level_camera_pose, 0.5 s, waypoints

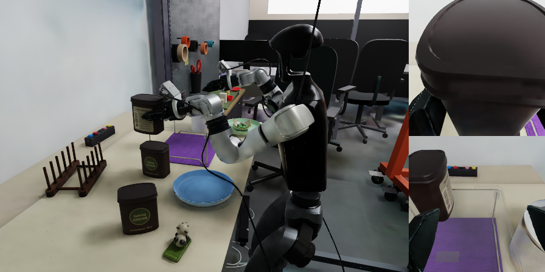R 10 258 1165, -94 26 24, 25 1 97, 85. L -173 272 851, -91 26 32, 32 -2 95, 65. Camera 506, 0 38 92, 100 0 0
R502565541406526524525501597085 L457568463409526532532498595065

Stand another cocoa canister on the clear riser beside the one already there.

R502564541406526524525501597085 L463566498409527531533501594023
